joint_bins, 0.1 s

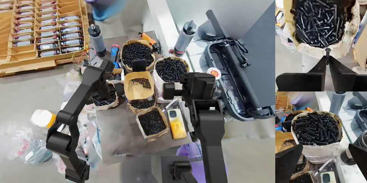R joints 0 68 73 -44 0 0, 347 -229 292, 77 0 -63, 0 -100 -1, 85. L joints -19 112 98 -78 0 -35, 342 113 122, -4 1 -100, 29 -96 -2, 4. Camera 76 -38 858, 39 -1 -92, -1 -100 0

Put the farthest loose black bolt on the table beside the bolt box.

128 128 128 128 128 128 253 116 114 107 134 128 116 0
